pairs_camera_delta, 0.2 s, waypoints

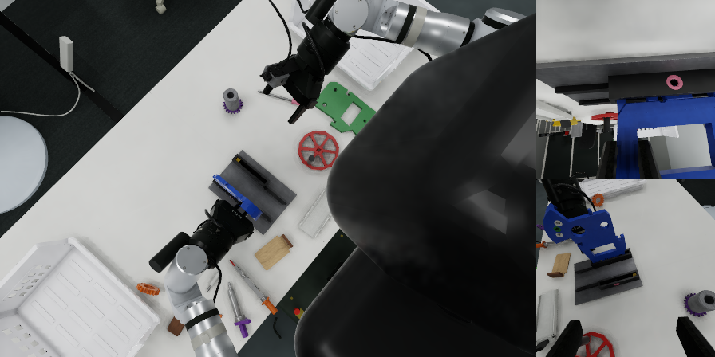R 31 -179 754, -56 61 56, -60 -76 24, 91. L -67 81 845, 46 -48 75, -76 -64 6, 20. Camera 932, 0 -19 -98

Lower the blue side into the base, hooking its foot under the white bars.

L: position x=+0 y=+1 z=+3 rotation rx=-0.1 ry=+0.2 rz=-0.1 grip=-20
